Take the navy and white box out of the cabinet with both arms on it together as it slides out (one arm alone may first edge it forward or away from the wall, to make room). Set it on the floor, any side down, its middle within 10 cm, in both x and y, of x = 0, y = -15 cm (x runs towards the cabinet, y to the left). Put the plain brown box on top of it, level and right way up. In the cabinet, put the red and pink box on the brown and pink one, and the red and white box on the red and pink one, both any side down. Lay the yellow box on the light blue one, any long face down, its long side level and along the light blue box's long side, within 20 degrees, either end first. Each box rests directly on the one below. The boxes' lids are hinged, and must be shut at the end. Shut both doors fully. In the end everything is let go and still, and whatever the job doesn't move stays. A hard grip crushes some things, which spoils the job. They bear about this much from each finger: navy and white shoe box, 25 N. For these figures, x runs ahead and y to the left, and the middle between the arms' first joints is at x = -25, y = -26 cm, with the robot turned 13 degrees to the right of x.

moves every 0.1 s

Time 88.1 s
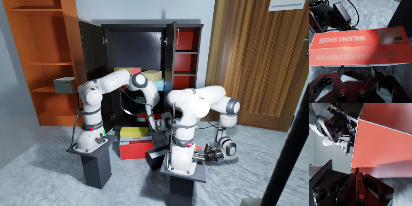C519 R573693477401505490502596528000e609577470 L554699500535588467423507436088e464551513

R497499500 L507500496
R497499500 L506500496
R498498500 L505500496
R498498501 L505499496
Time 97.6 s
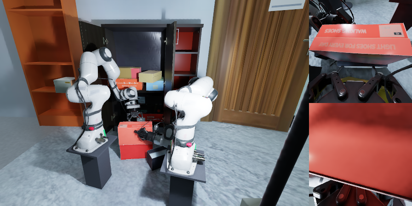C519 R458653513407487534494598521000e585560497 L457659549512585448401507489089e393509532

R499499502 L500498496
L499498497
L498499499
L497499500
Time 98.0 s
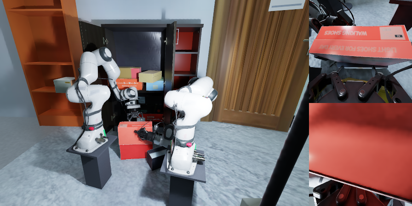C519 R458653513407487534494598521000e584560497 L457658548511585448401507490089e393509532

L497499501
L497499501
L497499501
L498499501
L498499501
L498499501
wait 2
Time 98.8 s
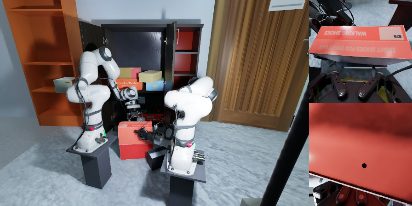C519 R458652513407487534494598521000e584560497 L456658548511585449401507490089e393508532

hold
hold
hold
hold
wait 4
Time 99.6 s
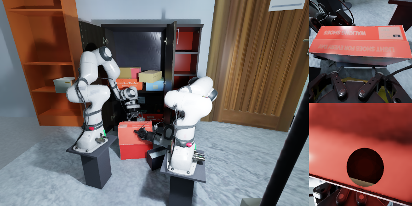C519 R458652513407487534494598521000e584560497 L456658548511585449401506490089e393508532

hold
hold
hold
R514503493500499499540 L497492510501499500468
R526507485500497497540 L494484519501497501468
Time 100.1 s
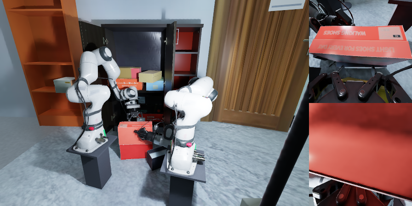C519 R459653513407487534494598520009e585560497 L456658549510585449401506490077e393507531

R537509477501496496540 L491475527502496502471
R534506478502495497540 L492477522501496502489
R534507473504490493528 L487484521504491503500
R532507469505485489516 L483492519506486505500e493488488
